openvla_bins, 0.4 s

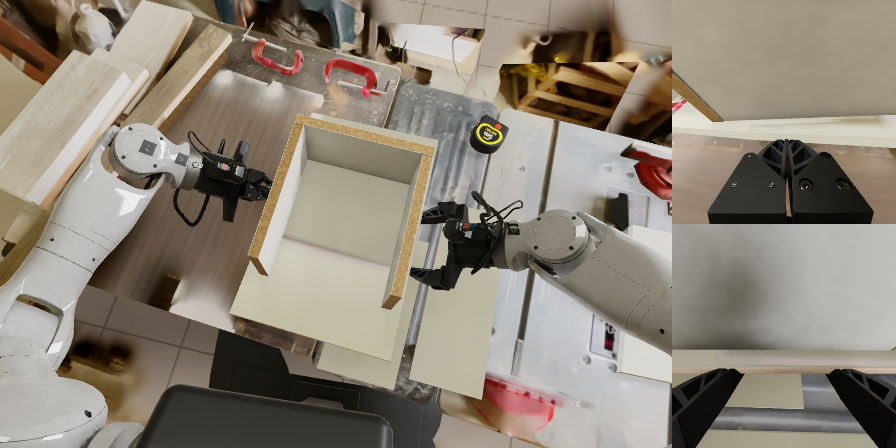R 146 41 803, -76 2 65, 26 -91 33, 89. L -108 -56 834, 81 22 54, -16 98 -15, 0. Camera 801, 0 -34 -94

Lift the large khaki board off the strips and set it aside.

110 124 129 128 129 128 254 110 125 130 130 123 128 0
